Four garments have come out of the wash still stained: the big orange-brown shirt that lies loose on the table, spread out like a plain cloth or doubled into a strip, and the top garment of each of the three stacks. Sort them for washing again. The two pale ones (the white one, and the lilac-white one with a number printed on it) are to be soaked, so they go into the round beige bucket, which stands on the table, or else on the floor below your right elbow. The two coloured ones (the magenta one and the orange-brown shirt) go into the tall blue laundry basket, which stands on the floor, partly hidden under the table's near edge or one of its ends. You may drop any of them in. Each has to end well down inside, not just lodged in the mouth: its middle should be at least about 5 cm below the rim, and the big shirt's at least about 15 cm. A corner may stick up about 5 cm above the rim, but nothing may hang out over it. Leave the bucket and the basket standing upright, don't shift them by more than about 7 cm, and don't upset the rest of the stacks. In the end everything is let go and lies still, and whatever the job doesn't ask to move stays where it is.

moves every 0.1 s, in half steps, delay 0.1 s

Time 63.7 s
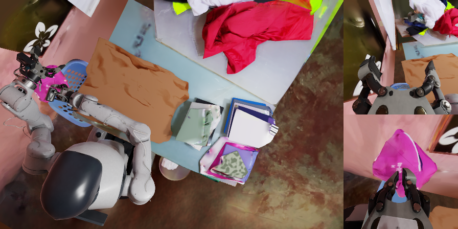C596 R336816255412528538539501592009e460794191 L371759292557527577580501440121e322807201

hold
hold
hold
hold
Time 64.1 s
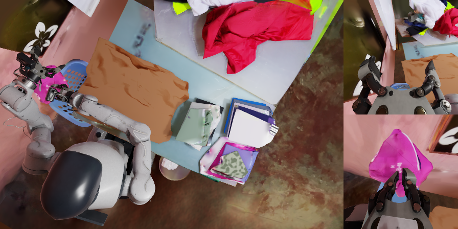C596 R336816255412528538539501592009e460794191 L371759292557527577580501440121e322807201

hold
hold
hold
hold
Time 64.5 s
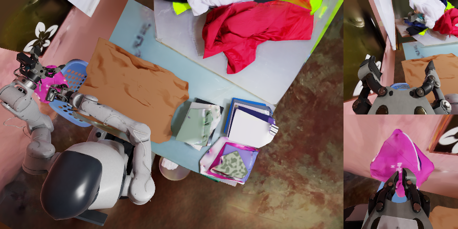C596 R336816255412528538539501592009e460794191 L371759292557527577580501440121e322807201

hold
hold
hold
hold
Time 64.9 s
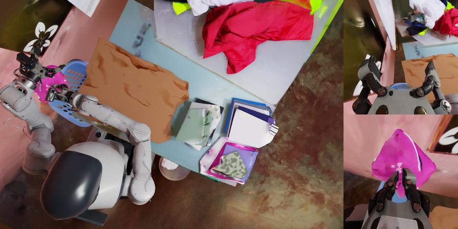C596 R336816255412528538539501592009e460794191 L371759292557527577580501440121e322807201

hold
hold
hold
hold
